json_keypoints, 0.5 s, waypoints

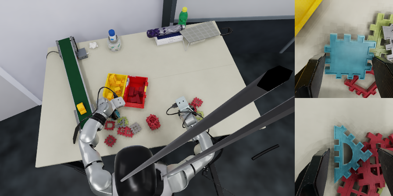R 361 -267 24, 63 -9 -77, 27 -91 32, 53. L 360 117 33, 5 -16 -98, -90 -44 2, 51. Camera -29 -40 1004, 44 -3 -90, -9 -100 -1
{"right": {"points": [285.3, -256.6, 116.5, 350.8, -233.5, 12.0, 370.6, -300.2, 35.4]}, "left": {"points": [353.2, 136.8, 151.2, 327.6, 101.6, 33.8, 391.8, 132.7, 32.2]}}

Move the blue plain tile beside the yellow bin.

{"right": {"points": [284.3, -257.8, 112.7, 348.8, -235.4, 7.5, 368.7, -301.8, 31.0]}, "left": {"points": [365.4, 145.3, 132.7, 354.1, 114.6, 14.7, 395.1, 140.1, 14.1]}}
